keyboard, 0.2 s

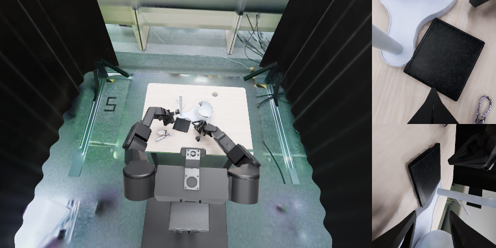R 90 1247 690, -77 38 52, -35 -92 16, 45. L -58 1256 721, 50 85 13, 23 1 -97, 0. Camera 1300, 2 87 49, 100 -2 0

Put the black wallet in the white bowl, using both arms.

R> a4 f4 w2 i1 q2 l1 x1 L> d1 f2 w2 e1 j1
